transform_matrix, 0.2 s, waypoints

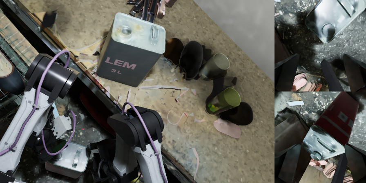R 215 -55 -231, 44 7 -89, -79 -44 -43, 87. L 201 127 -193, 23 -51 -83, -75 -64 18, 87. Camera -70 177 870, 47 -27 -84, 17 -90 39
right matrix: 0.421 -0.791 0.445 0.215 -0.897 -0.435 0.075 -0.055 0.134 -0.431 -0.893 -0.231; gripper: 0.087
left matrix: 0.623 -0.749 0.226 0.201 -0.582 -0.637 -0.505 0.127 0.522 0.183 -0.833 -0.193; gripper: 0.087

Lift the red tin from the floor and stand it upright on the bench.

right matrix: 0.414 -0.799 0.436 0.214 -0.901 -0.428 0.073 -0.056 0.129 -0.423 -0.897 -0.234
left matrix: 0.616 -0.762 0.199 0.197 -0.584 -0.611 -0.534 0.121 0.529 0.213 -0.822 -0.194
